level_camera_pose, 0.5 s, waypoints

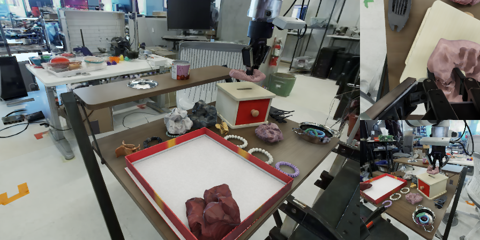R 254 176 709, 0 100 0, -74 0 -68, 30. Camera 336, 2 46 89, 100 -4 0
R564544427500600500426500432030

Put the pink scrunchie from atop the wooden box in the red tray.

R561540423500600500426500433000
